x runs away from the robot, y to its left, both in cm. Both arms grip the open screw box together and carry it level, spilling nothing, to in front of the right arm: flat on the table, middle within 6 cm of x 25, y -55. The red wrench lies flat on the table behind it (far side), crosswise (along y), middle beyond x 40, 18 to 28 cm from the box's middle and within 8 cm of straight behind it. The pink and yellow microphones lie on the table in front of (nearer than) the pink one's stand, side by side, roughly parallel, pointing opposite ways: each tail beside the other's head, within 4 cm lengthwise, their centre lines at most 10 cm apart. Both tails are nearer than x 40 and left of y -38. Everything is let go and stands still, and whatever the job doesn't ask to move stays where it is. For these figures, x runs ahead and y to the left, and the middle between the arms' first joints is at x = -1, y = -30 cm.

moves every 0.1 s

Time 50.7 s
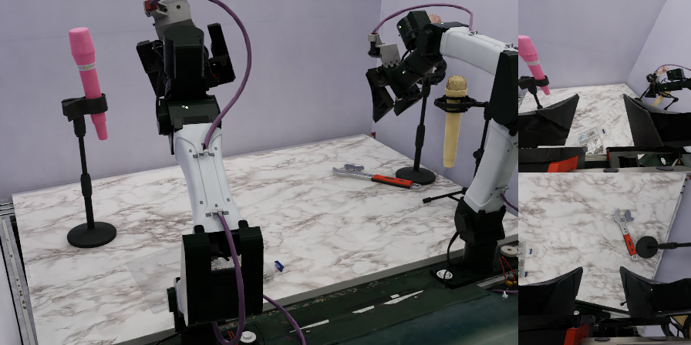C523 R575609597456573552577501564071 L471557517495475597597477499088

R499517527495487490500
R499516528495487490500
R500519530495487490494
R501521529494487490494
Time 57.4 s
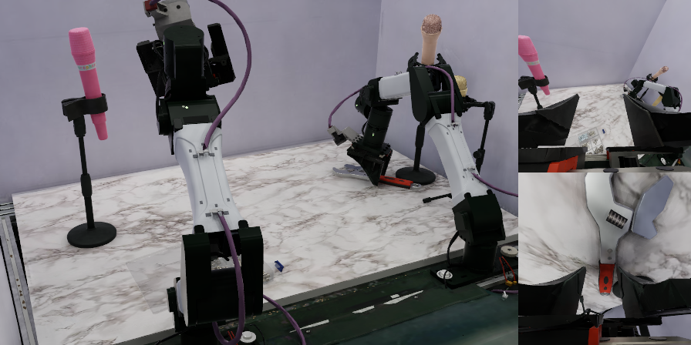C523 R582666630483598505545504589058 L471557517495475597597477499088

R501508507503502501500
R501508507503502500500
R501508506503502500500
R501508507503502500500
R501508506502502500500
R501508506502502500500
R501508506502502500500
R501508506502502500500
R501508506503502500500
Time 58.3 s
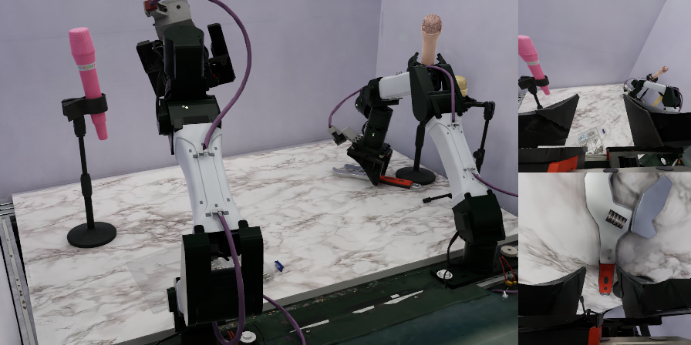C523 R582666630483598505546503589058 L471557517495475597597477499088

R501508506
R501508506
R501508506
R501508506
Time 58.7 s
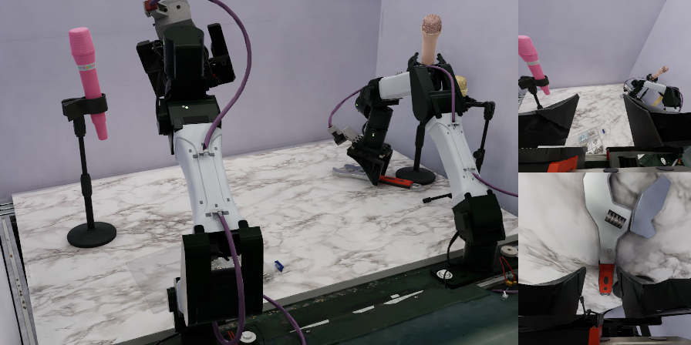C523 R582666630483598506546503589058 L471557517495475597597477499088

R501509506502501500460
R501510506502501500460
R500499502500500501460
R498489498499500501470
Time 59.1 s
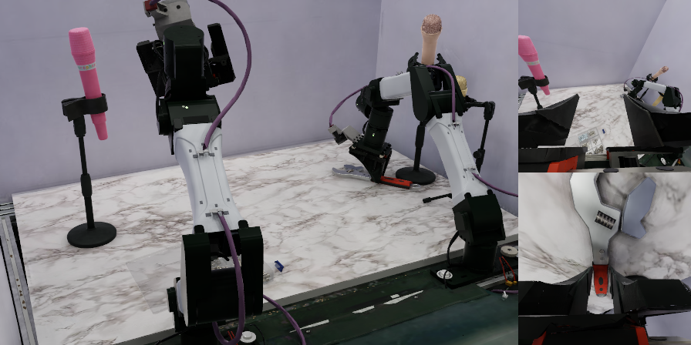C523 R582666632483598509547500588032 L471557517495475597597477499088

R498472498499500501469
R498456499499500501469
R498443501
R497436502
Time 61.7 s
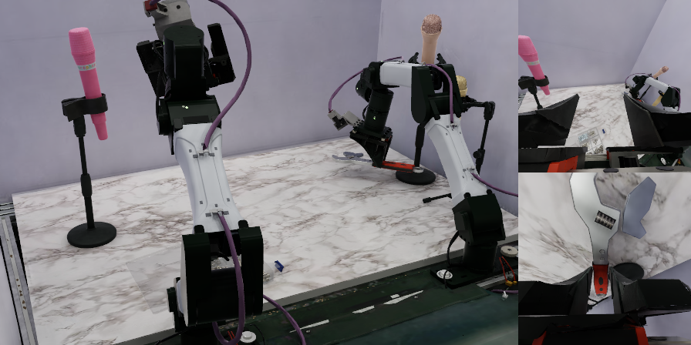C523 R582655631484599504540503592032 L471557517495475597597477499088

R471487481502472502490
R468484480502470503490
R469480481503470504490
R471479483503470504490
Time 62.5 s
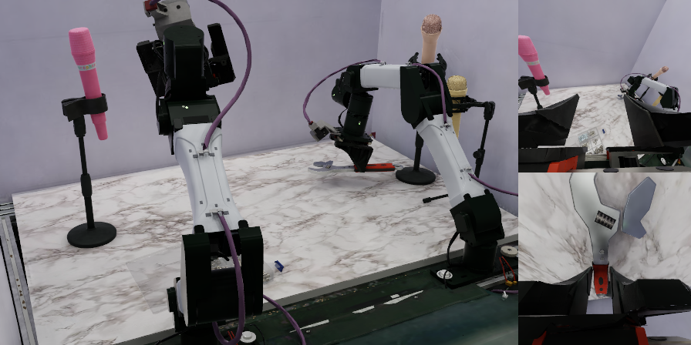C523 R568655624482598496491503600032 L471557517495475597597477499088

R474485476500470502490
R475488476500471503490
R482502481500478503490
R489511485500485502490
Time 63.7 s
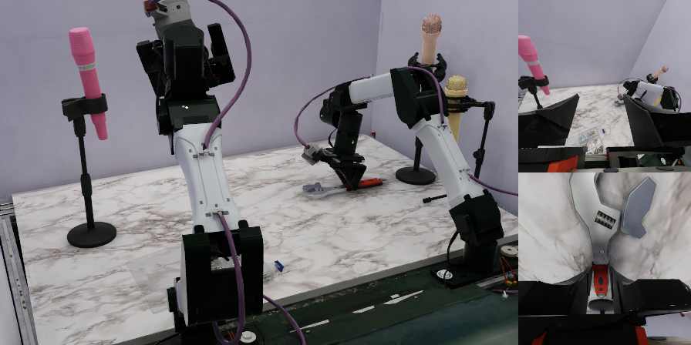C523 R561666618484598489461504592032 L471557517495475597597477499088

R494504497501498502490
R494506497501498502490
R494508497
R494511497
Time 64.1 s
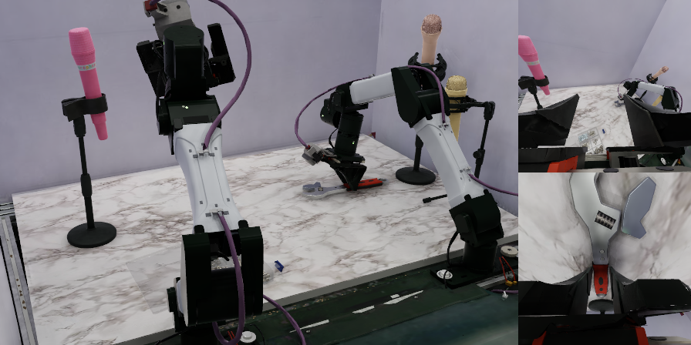C523 R561666618484598490461503592032 L471557517495475597597477499088

R494511497
R494510497
R494510497
R494510497
R494510497
R494510497
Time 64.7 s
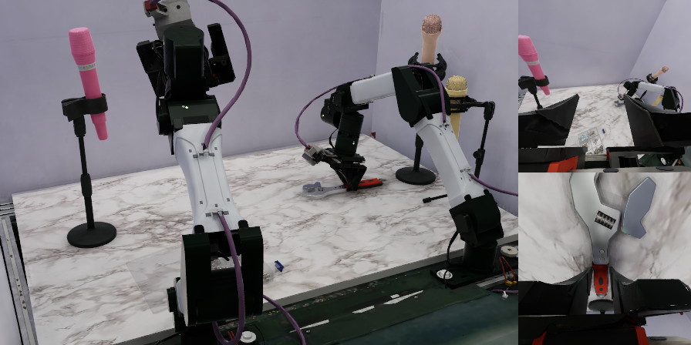C523 R561666618483598490461502592032 L471557517495475597597477499088

R494510497
R494510498
R494510497
R494510497
R494510497
R494510498
R494510497
R494510497499498501523 L502507499497502502500
R494510497499498501523 L503514498495505504500
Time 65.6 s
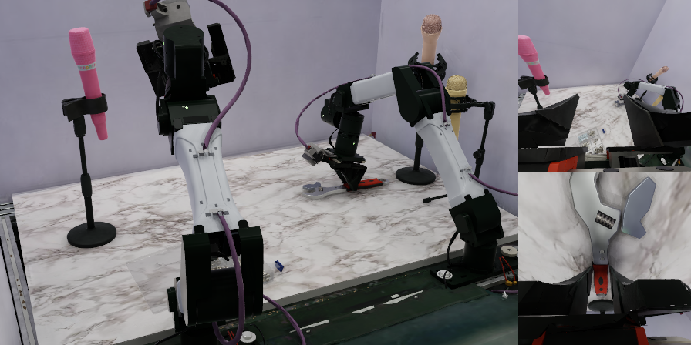C523 R561666618483598491461502592042 L471557517495475597597477499088

R494510497499498501522 L507527496490509508492
R496510498 L510540494486513511492
R496498497 L517549492482517514488
R497487497 L522553491481520515494
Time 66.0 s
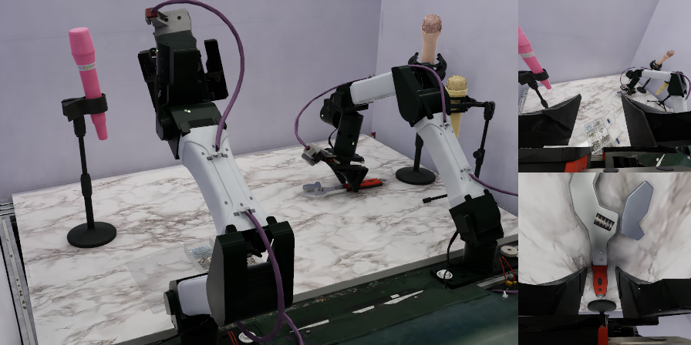C523 R560666618483598492460501592053 L471566516503486599599486495077

R496472496 L523549491482520514490
R495457496 L521546491484519512494
R495446495 L518542491485517511500
R498458491496499500500 L513531493489513508500
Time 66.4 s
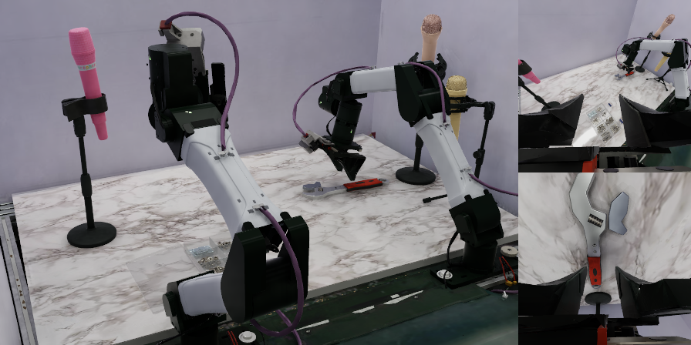C523 R558658620481598495459497591054 L475575514518500598598495482069

R492469477494499500500 L512532493489512508495
R484478466492499500500 L511534494488512508495
R477478462492499501500 L510536494487512508500
R470478459493500503494 L510538493486512508494
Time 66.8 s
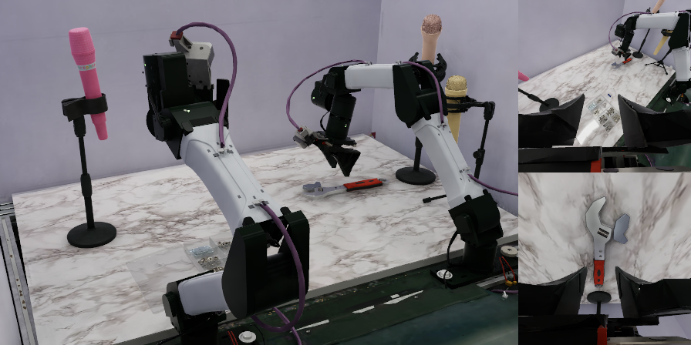C523 R552654614480598490456500590053 L478585513528513595596501472064

R469478460494501505494 L510537492486513509494
R469478462495503506495 L511535491487513509500
R480479471497503505500 L511524492491511507500
R478480472497504505500 L511522491492511507494
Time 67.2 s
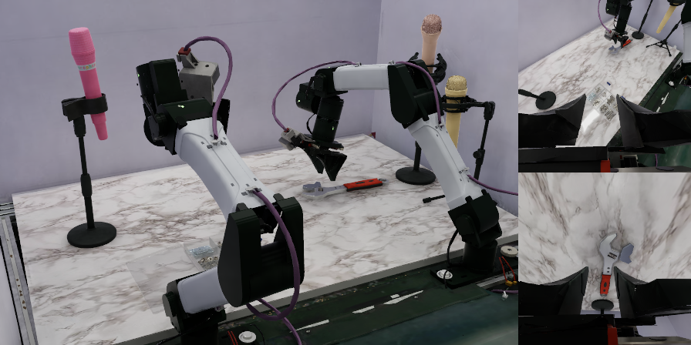C523 R543653605478596485454503589048 L478594512533526591594503465059

R475481471497503505500 L513522490492512508494
R470482467497503506500 L514526490490513509500
R476483472497502505500 L511520492492511507500
R475482471497503506492 L509521492491510507495
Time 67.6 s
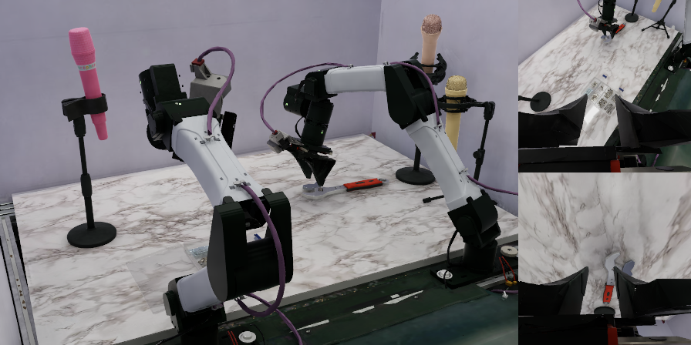C523 R533653597475595483453504588047 L481601510541537584589506454053

R474481473498503506492 L507523491491509508495
R470481469497503507495 L508527490489510509500
R477481475498503506500 L507520491492508507500
R474481471497502506500 L506523491491508508494
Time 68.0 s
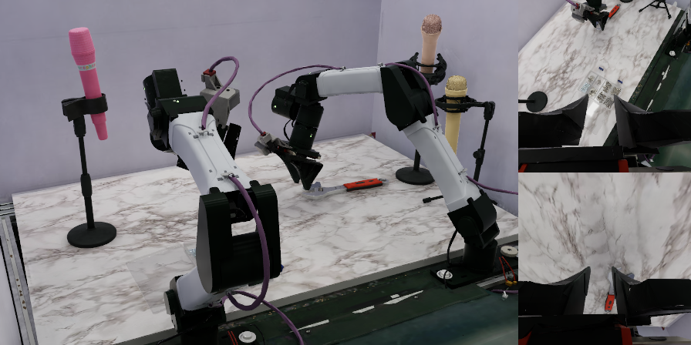C523 R525653590471594481452503588040 L483607509544546577584509447048

R474481471497503506500 L506525491490509508494
R469481468497503507500 L508530490488511509495
R476481475497503506500 L505526491490508507500
R474481473497502506492 L504528490489507507494
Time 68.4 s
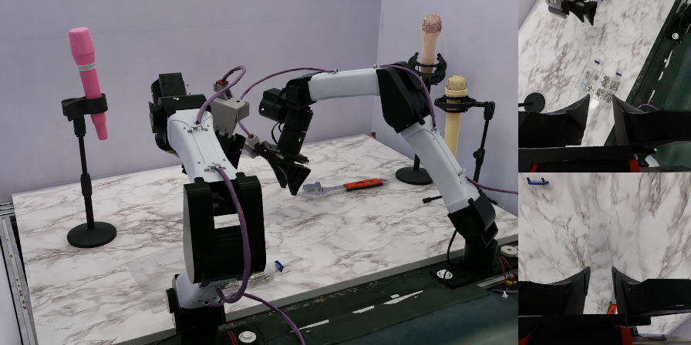C523 R516652582468592479452503588039 L484613508546556569578511439042

R473481473497503506492 L505530488489508507495
R468482470497503507494 L507534487487510508500
R474482477497503506500 L506529489489508506500
R470482475497502507500 L505529489489507507494
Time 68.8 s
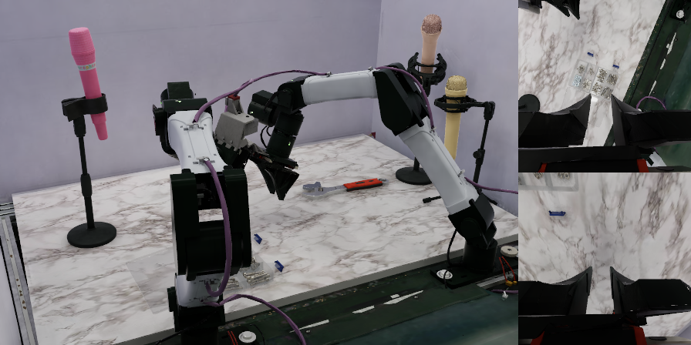C523 R509652574465591477451503587033 L486621507547565560572510432037

R469483476497502507500 L505529489489508508494
R462482473497502508500 L506532488487510509500
R469484480497502507500 L504525489490507507500
R467488477496502506493 L503527489489507507495
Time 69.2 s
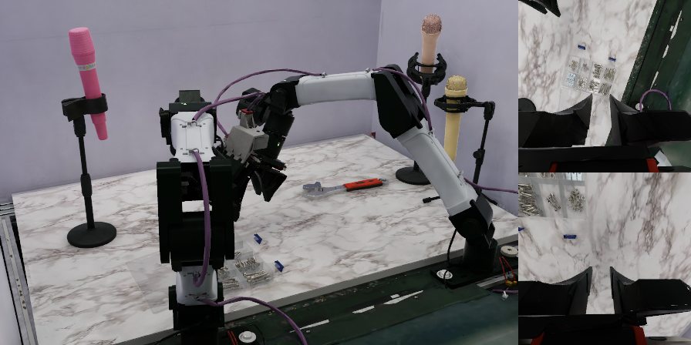C523 R500649566460589476450501587032 L488628506547573550566509425032

R467493476495502505493 L503529487489508507495
R462494473495503505495 L505532486488510508500
R470493479496502505500 L504525488490508507500
R469491476496502505500 L503526489490508507494
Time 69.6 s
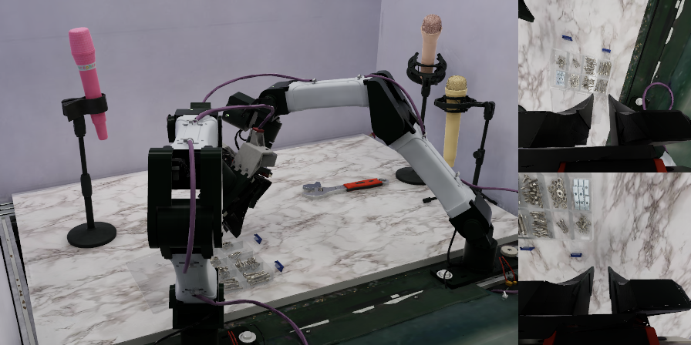C523 R492650559458587474450502587026 L489635504545581538559505420027

R468490476496502506500 L503526489490508508494
R464489477496502506500 L504529489489509508500
R469492479496502505500 L503525490491508507500
R477499483496502504494 L501523493494505505500
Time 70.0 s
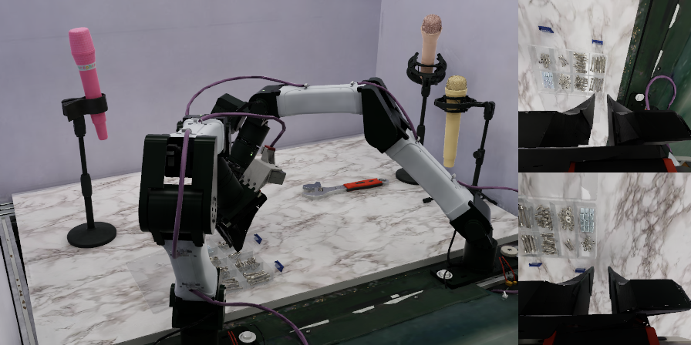C523 R483650553454584472450501586025 L490643502541587526553501415023

R486504488497502503494 L500521496497504503500
R489506494497502503500 L501522496498503502500
R492510495497502501500 L501520497498503502500
R493508494498502501500 L502516497499503502500
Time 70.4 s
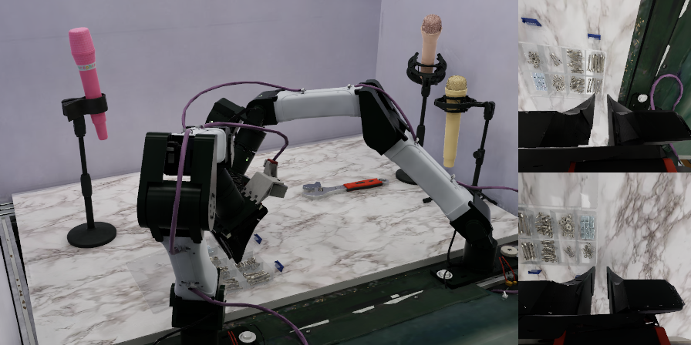C523 R480652551452583472450500587021 L490648501540589524552500414023

R493508493 L502513498499503501500
R495510493 L502512497
R495509494 L501512497
R495508495 L501512496498502501500
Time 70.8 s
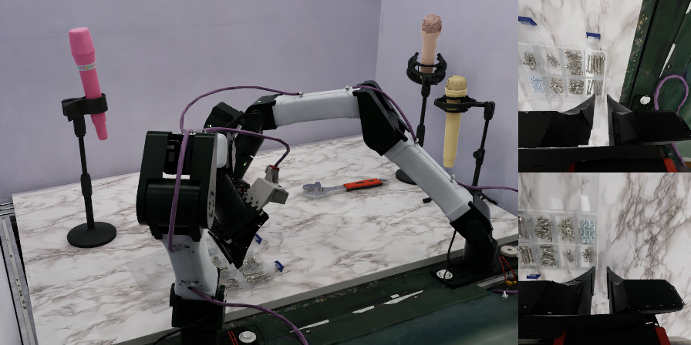C523 R479654550451582472450499587021 L490652501539589523551500414023

R496509496 L501511496498503501500
R498508497497501499500 L502508496498503501500
R499507498498501499500 L501505495
R500505498498501499500 L501504495
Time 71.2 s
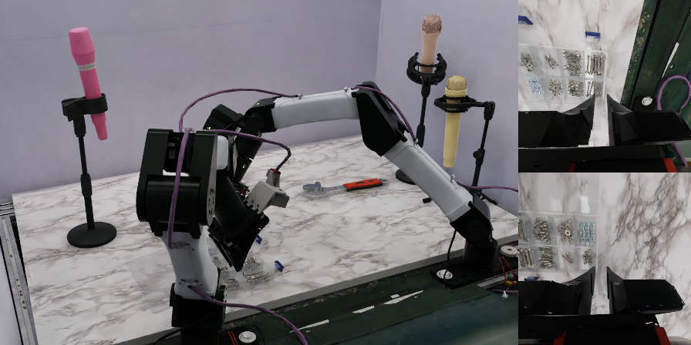C523 R478655550450582472450499587021 L491653502539590522550500413023

R500504498498501499500 L501503495
R500503498 L501503495
R499502498 L501503494
R500502498 L501503494
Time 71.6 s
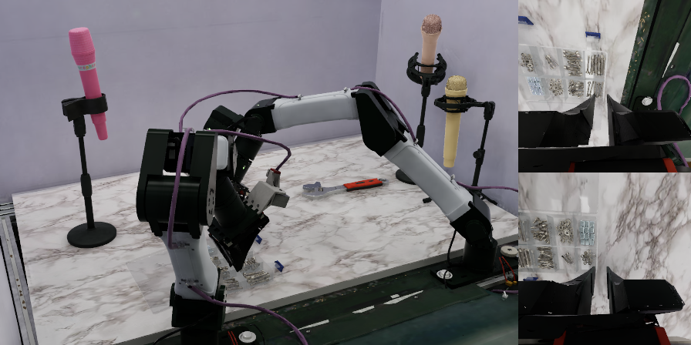C523 R478655550450582472450499587021 L491653502538590522550500413023

R500502498498501499500 L501503494
R500502498498501499500 L501503494
R500502498498501499500 L501503494
R500502498498501499500 L501503495
R500501497498501499500 L501502495
R500502498498501499500 L501501497
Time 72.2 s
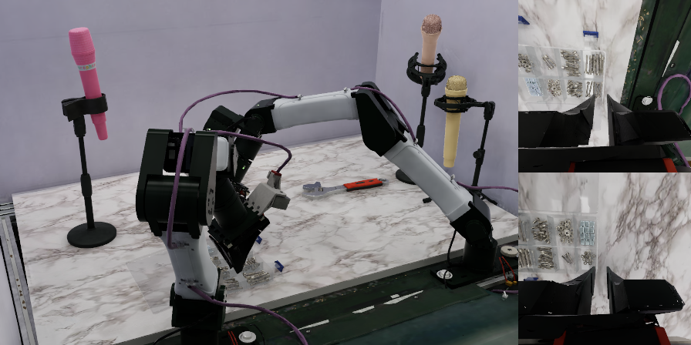C523 R478655550450582472450500587021 L491654501538590521549500413023

R500501498 L501501497
R500501498 L500501497
L500501497
L500500497
L500500498
L500500498
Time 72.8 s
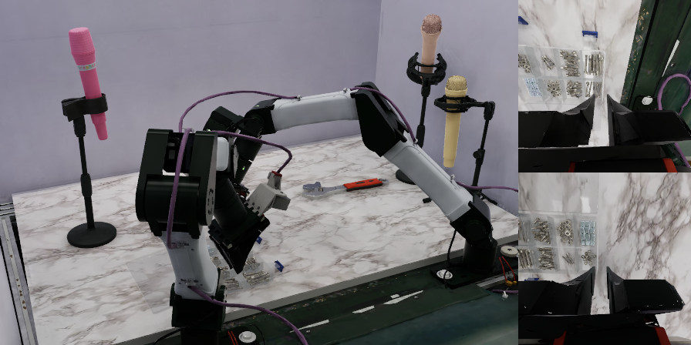C523 R478656549450582471451501587021 L491654501539590521548500412023

L500500498
L500500498
R499497500 L500500498
R499497500 L500500497
R499497500 L500500497
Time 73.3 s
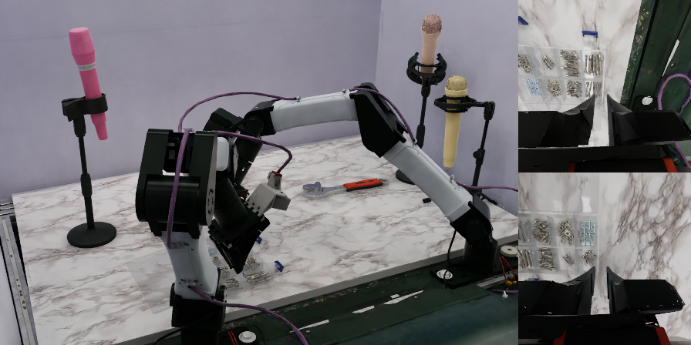C523 R478657549451582471451502587021 L491654501539590521548500412023

R499497500 L501500498
R499496500 L501500498
R499496500 L500500498
R498498494500503500500 L500502497499502499500
R496500488500506500500 L500504497499505499500
R496504489500506500500 L501508497499505499500
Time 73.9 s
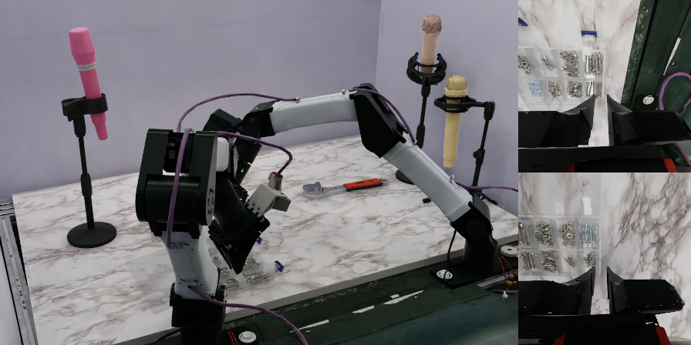C523 R477658546451582470453504588021 L491654501538590520546501411023

R497508494501504501500 L502512497499504499500
R498507502503504502500 L502514497
R498505509504503503500 L503512501
R501508509504503501500 L503510504
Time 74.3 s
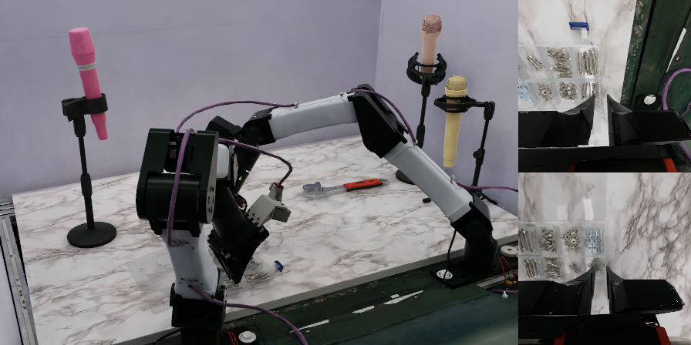C523 R476660544450581470454504589020 L490659499538591517544499410023

R502509509504503500500 L504507505502501497500
R503512509504502499500 L504507505502500497500
R504515509504502499500 L504507505501500497500
R504515508503502499500 L504508504
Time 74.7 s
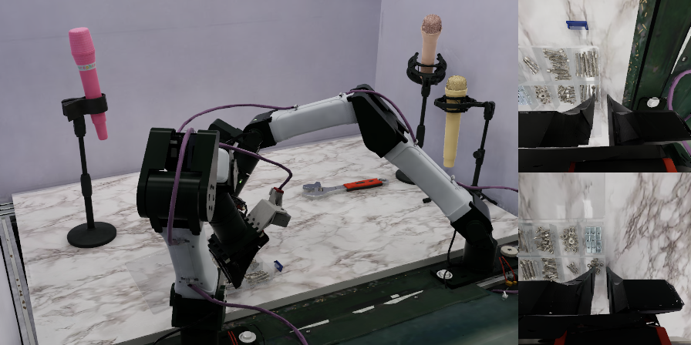C523 R476661544449581471454504589020 L490661499538591518543499410023

R502511508503502500500 L504505504
R502507508503502500500 L504502503501500497500
R503507508503502499500 L504499504502500497500
R504507507503502499500 L504499503502500497500
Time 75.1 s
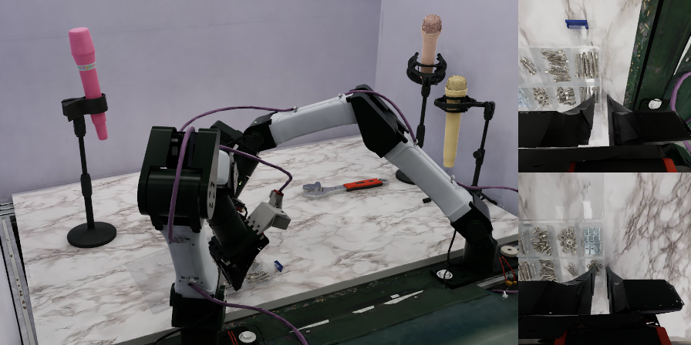C523 R476662544448581471455503589020 L490662499538591518543499410023

R504507507503502498500 L504499503
R504507507503501498500 L503499502
R505507507503501498500 L503498503
R505507507503501498500 L504498503
R505507507503501498500 L504499502
R505507507503501498500 L504498502
R505507507503501498500 L504498502
R505507507503501498500 L504498502
R505506506503501498500 L504498502
R505506505503501498500 L504498502
R504506504502501498500 L504498502
R505506505502501498500 L504498502
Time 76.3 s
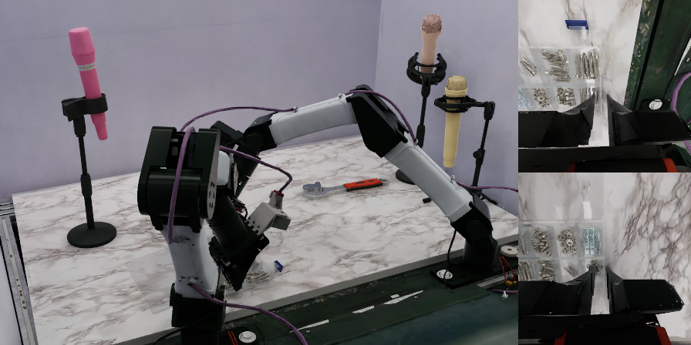C523 R476662544448580471455503589020 L490663499539591518543499410023

R505506505502501498500 L503498502
R504506504502501498500 L502499502
R504506503502501498500 L501499501
R504506503502501498500
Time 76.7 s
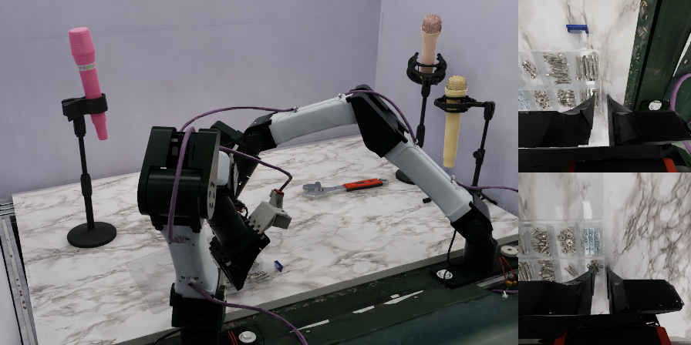C523 R476662544448580471455503589020 L491663500540590518543499410023

R505506504502501498500
R505506504502501498500
R505506504502501498500
R504506504502501498500
R504506504502501498500
R505506504502501498500
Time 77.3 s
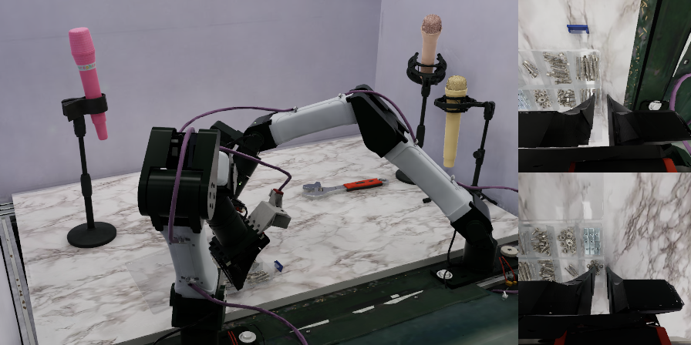C523 R476662544448580471455503589020 L491662500540590519543499410023

R505506504502501498500
R504506504502501498500
R504504504502501498480 L500500500499500500478
R504502504502501498480 L500500500499500500478
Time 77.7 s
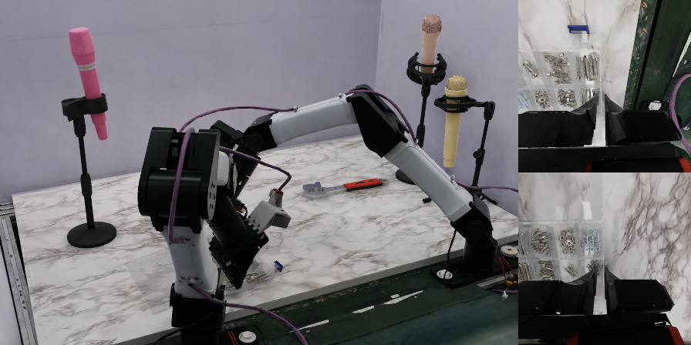C523 R475662545447580472455502589008 L491662500541589518543499410008

R505503504502501498488 L500500500499500500487
R507503501500500497500 L499500502
R507503500500500497500 L499500502
R506503500 L499500502
R506503500 L499500502
R507503500500500497499 L499500502
R507503500500500497499 L499500502
R507503500500500497499 L499500502
R507503500500500497499 L499500502
R507503501500500497499 L499500502
R507503500500500497499
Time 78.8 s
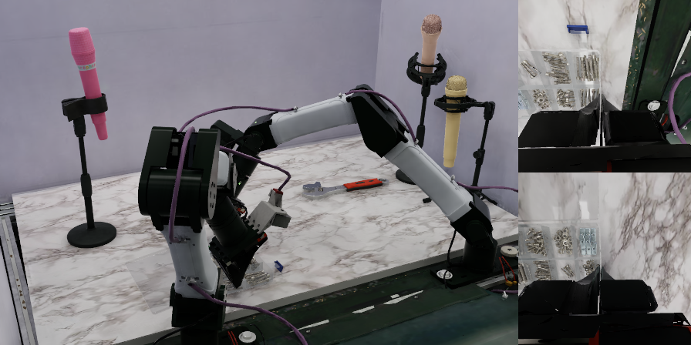C523 R475662546447581473456501590002 L491662499541589518543498410002

R506503499
R506503499
R504494500 L499495501
R501486500 L500490500
R501469500 L500477500
R501453500 L500465500
R510445504 L507457504
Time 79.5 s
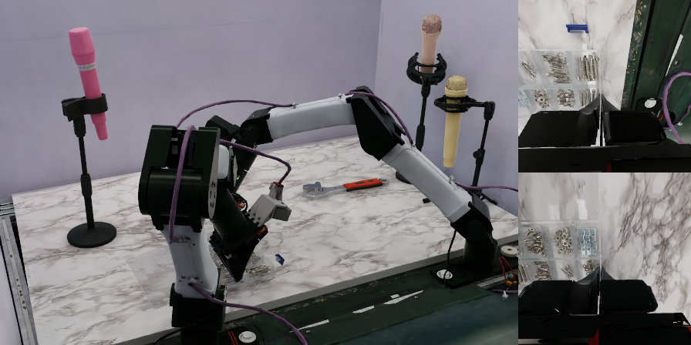C523 R476658546450583474456502590002 L492658500542589517543497410002

R519441508500501501499 L514454507501501502498
R531455513500502502499 L525466511501502502498
R539461517501502503499 L531476518502502502498
R541468522502502505499 L533485523503502502498
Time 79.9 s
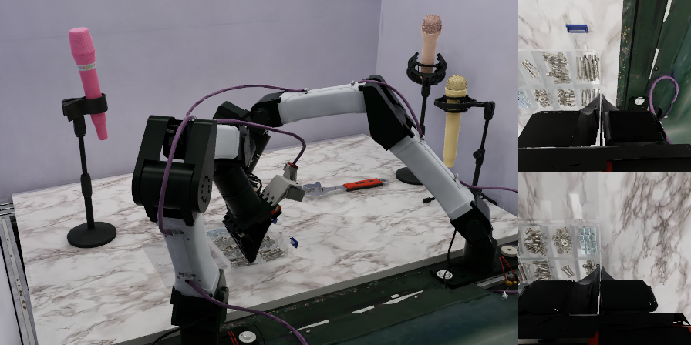C523 R486653549454585474460507591002 L500650503544589513539494408002

R536471524502501507499 L532490526504500503498
R533473524503500508499 L531491526504499503498
R531473523503500509499 L530491525504499504498
R531472523503500509499 L531491525505499504498
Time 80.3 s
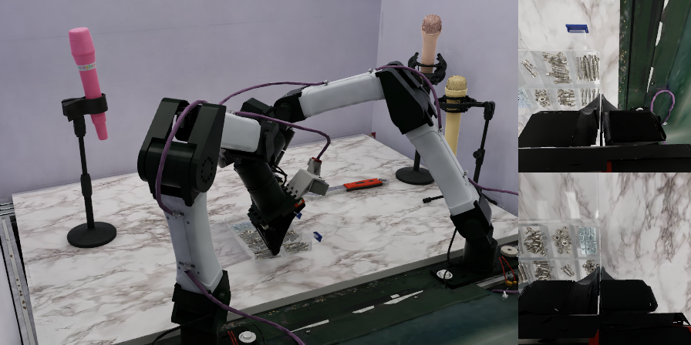C523 R500653556454585476464507593002 L511650509544589510535494406002

R532472523503500509499 L531491526505499504498
R531473523503499509499 L531491525505498503498
R532474522503499509499 L532491525504499503498
R533474522503499509499 L532490525504499503498
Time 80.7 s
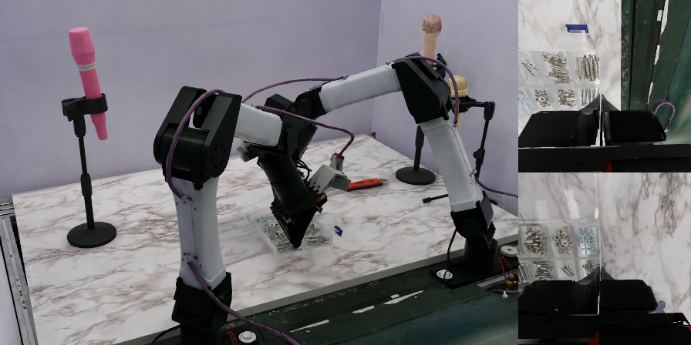C523 R512652563453585478467506594002 L522650515544589510532495405002

R532475521502499509499 L531490524504499503498
R533475521502499508499 L532490524504499502498
R533476520502499508499 L532490523504499502498
R534477519502499508499 L533490522504499502498
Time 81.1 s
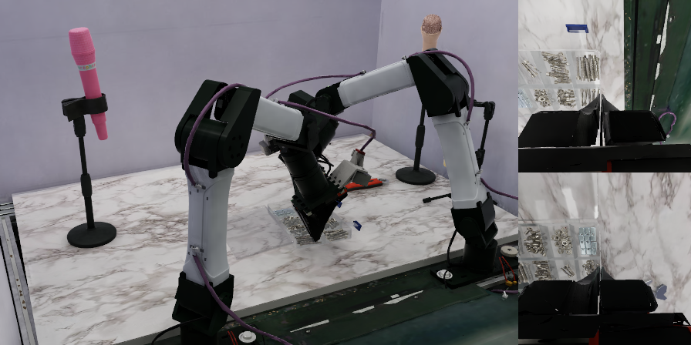C523 R523652569451585480470505595002 L531650522543590509529496404002

R536477518501499508499 L534489522503499502498
R536477518501499507499 L534488521503499502498
R534477517501499507499 L533488520503499502498
R534478515501499508499 L533488518502499502498
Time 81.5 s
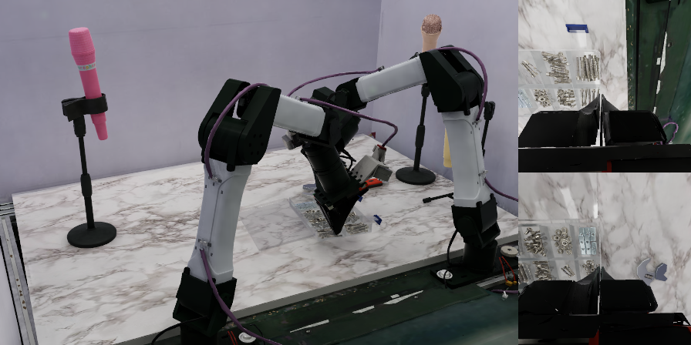C523 R537651578450585483474504596002 L544650530544589509526497403002

R535479514500499508499 L533488518502499502498
R535480514500499508499 L533487517502499502498
R534479514500499507499 L533487517502499502498
R533480513500499508499 L532487516502500502498
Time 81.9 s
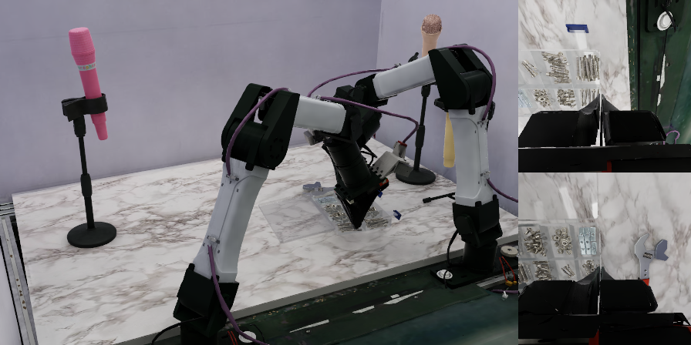C523 R549651584450585485476503597002 L555650535544589508523498403002

R533480513500500508499 L532486515
R534483513500500508499 L532489515501500502498
R533486513500500508499 L532492515501500502499
R527488510500499508499 L527493512
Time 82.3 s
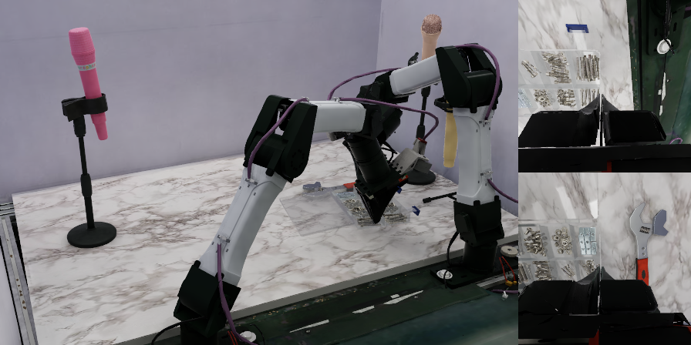C523 R564651591449585488480502598002 L568651543544589507519498402002

R516500504500498508499 L519505505
R505510499499497508499 L510513500500498502499
R497510496498497508499 L503513496
R495510498499497508499 L500516498
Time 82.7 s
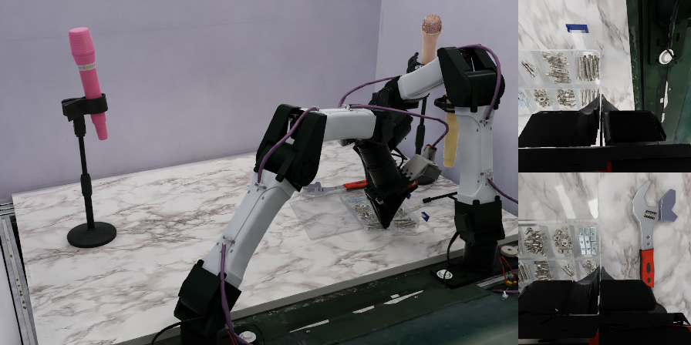C523 R569656592448585487481503598002 L572655544544590506518498402002

R493508500500497507499 L499516500
R493507499500497507499 L499516500
R493501499500498507499 L498509500
R493498499500498507499 L498508499
